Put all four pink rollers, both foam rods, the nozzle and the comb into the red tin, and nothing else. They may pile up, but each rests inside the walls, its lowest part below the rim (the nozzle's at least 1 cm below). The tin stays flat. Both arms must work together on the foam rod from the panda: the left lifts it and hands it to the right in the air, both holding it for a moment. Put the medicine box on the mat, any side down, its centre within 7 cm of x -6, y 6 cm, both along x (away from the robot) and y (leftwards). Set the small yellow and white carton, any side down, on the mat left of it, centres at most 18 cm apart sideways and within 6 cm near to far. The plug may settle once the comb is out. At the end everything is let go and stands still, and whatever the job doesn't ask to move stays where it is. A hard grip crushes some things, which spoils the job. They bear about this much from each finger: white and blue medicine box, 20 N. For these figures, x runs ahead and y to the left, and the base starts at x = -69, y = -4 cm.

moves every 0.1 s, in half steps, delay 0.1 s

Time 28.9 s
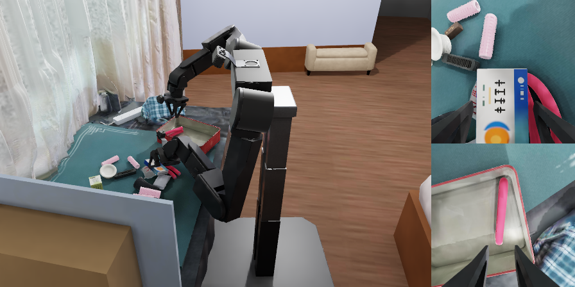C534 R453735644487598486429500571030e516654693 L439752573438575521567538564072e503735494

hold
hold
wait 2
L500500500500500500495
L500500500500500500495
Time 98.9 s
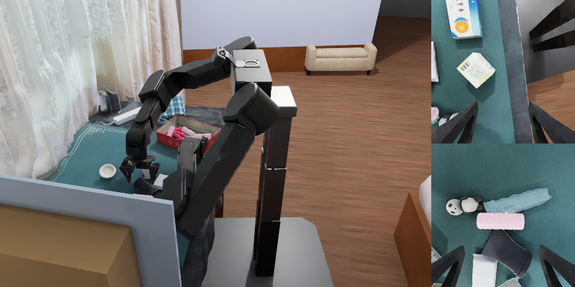C534 R431743532501597474402506520088e443677620 L485734531507596525595501470060e474686440

R500506496
hold
hold
hold
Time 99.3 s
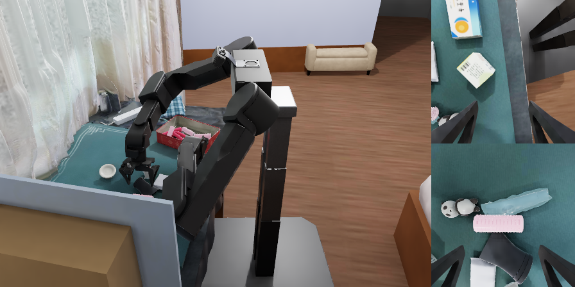C534 R431743532501597474402506520088e443679619 L485734531507596525595501470060e474686440

hold
R504522490500500500508
R506540482500500500508
R512540486502500498505
R506534490
R496526494
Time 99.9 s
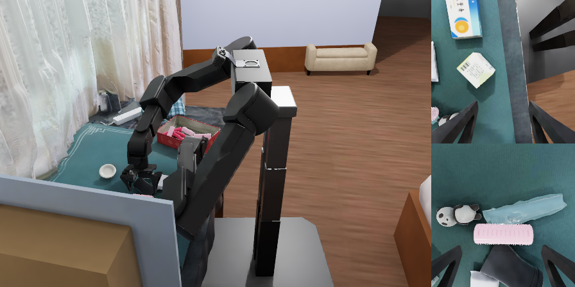C534 R433750529501597474402506519094e444682616 L485734531507596525595501470060e474686440

R498528494
R502524494
R500518496
R498514496
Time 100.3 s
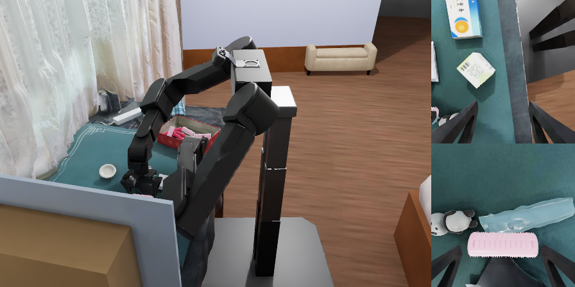C534 R433755528501597474402506519094e444684614 L485734531507596525595501470060e474686440

R500516496
R502516496
R502516496
R500508498
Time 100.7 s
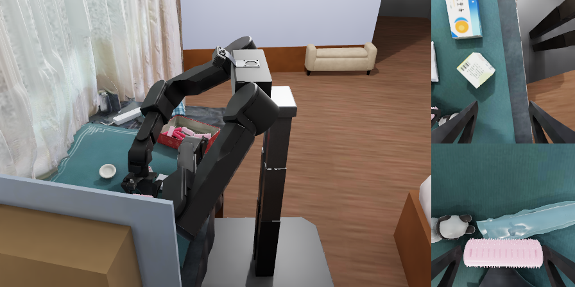C534 R433757527501597474402506519094e445685612 L485734531507596525595501470060e474686440

hold
hold
hold
R498500500500502500460
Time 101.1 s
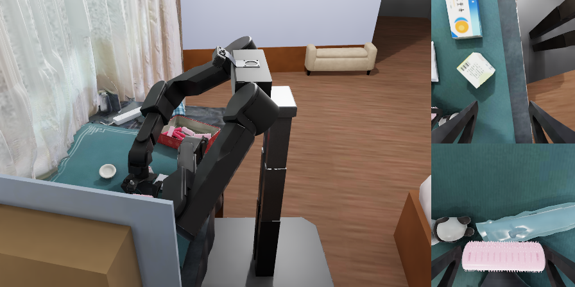C534 R433758527501597474402506520094e445685612 L485734531507596525595501470060e474686440

R500500500500502500460
R500500500500500500460
R500500500500500500460
R500500500500500500460
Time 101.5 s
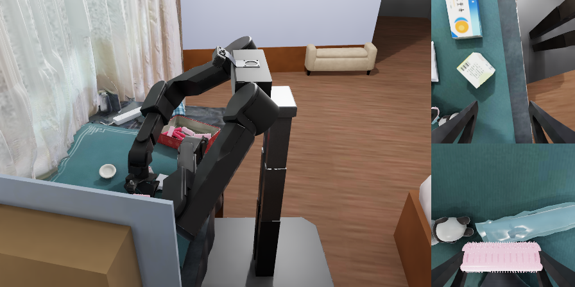C534 R433758527500597474402506520071e445685612 L485734531507596525595501470060e474686440

R500500500500500500460
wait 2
R500482500
R500462500
R500420502
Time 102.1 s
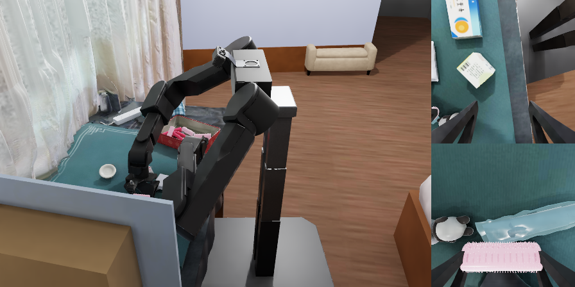C534 R434757527501597476402506520071e444684613 L485734531507596525595501470060e474686440

R498386502
R506374534492486508490
R519394582494478508490
R543444628500472504490
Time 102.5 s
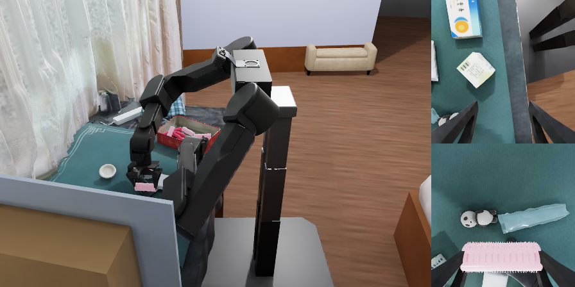C534 R439739530504597475401506510071e444678620 L486734531507596525595501470060e474686440

R554470631498468504490
R562482631500466504490
R564488633502466506490
R560486633500466506490
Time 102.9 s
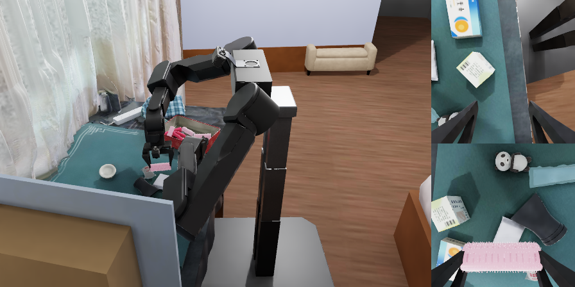C534 R452737554508597475401505486071e449672642 L486734531507596525595501470060e475686440

R562486633500466504490
R560486633500468504490e573466613
R562486631500468504490e581466609
R564488627498470504490
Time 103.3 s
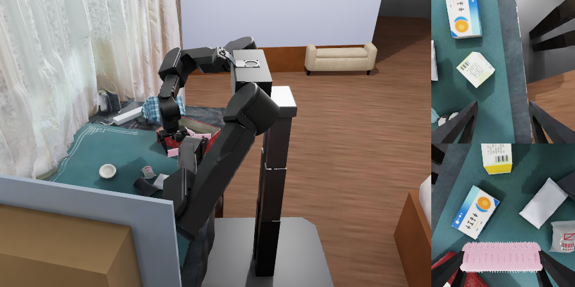C534 R464736579512597478409502460071e461666662 L486734531507596525595501470060e475686440

R570490625498470502490
R574492627500470500490
R574494627500470500490
R567524613500474500490
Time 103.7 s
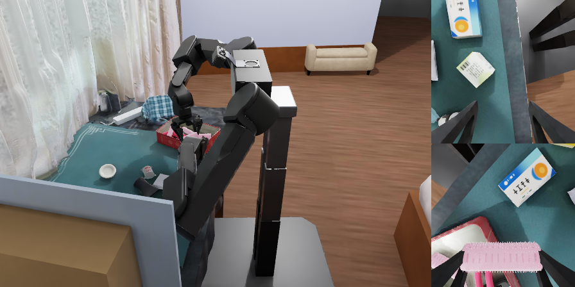C534 R477737603516597481422500437071e477661678 L486734531507596525595501470060e475686440

R559550597500480500490
R541568555500490496490
R522570526
R502560510e506536496
